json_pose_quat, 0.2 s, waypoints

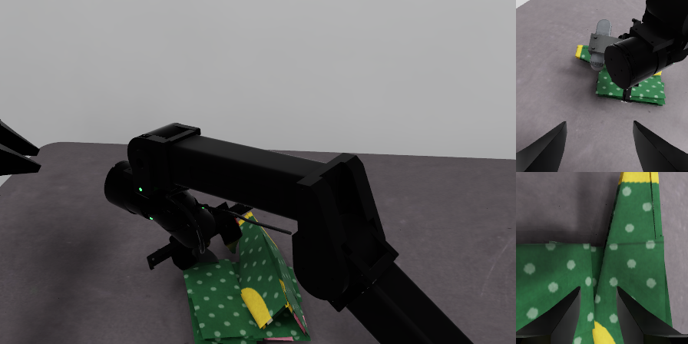R 357 57 75, 50 -32 -80, 24 -84 48, 28. L 290 293 259, 37 -75 -55, -89 -45 1, 51. Camera -309 -53 564, 88 8 -46, 9 -100 0
{"right": {"position": [0.357, 0.057, 0.075], "rotation": [0.215, 0.932, 0.181, 0.228], "gripper": 0.028}, "left": {"position": [0.290, 0.293, 0.259], "rotation": [0.253, 0.751, -0.459, 0.400], "gripper": 0.051}}

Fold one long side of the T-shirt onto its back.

{"right": {"position": [0.361, 0.049, 0.068], "rotation": [0.248, 0.926, 0.157, 0.237], "gripper": 0.027}}
